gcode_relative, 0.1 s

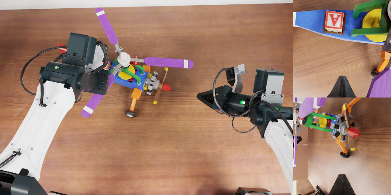R 301 -140 173, 42 76 -49, 0 -54 -84, 0. L 360 160 176, 39 -9 -91, -23 -97 0, 0. Camera 24 20 904, 36 0 -93, -3 -100 -1

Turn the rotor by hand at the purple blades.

T2 G91 G1 X-3.7 Y-4.0 Z-0.1 A-0.1 B-0.1 C-0.7 S0.0
